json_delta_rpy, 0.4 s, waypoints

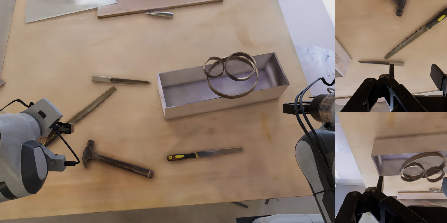R 351 -357 405, 51 -2 -86, 0 100 -2, 88. L 357 377 355, 44 -3 -90, 10 99 1, 59. Camera 13 60 1132, 43 -2 -90, -7 -100 -1

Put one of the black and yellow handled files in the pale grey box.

{"left": {"position": {"x": 84.5, "y": 75.1, "z": -125.9}, "rotation": {"roll": 0.7, "pitch": 10.0, "yaw": -27.0}}}
